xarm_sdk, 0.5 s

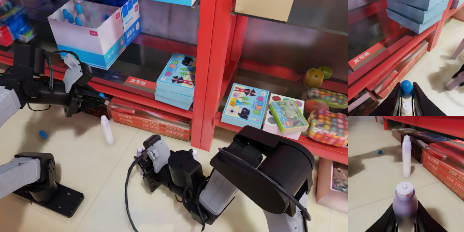R 163 110 78, 35 91 -22, 93 -36 1, 22. L 223 253 197, 63 -62 -47, -71 -70 -3, 15. Camera -221 -142 736, 63 25 -74, 38 -93 0
right.set_servo_cartesian([163.3, 110.0, 77.7, 177.6, -77.0, 71.5])
right.set_gripper_position(192)
left.set_servo_cartesian([222.9, 253.1, 196.7, -175.9, -61.9, -49.3])
left.set_gripper_position(133)

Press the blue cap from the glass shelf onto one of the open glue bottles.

right.set_servo_cartesian([161.9, 106.0, 74.7, 179.2, -76.4, 69.9])
right.set_gripper_position(0)
left.set_servo_cartesian([198.0, 175.0, 192.5, -177.4, -61.7, -73.1])
left.set_gripper_position(0)
